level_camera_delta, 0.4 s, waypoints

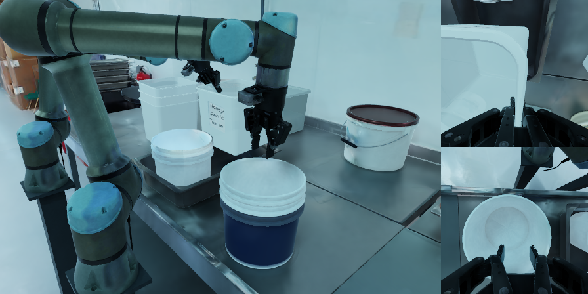R 108 316 751, -6 99 8, -63 -10 77, 48. L -10 288 1328, 52 83 19, -63 22 75, 10. Camera 611, 0 38 92, 100 0 0

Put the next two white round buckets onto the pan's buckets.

R564536414500500500501 L485499491501501500490
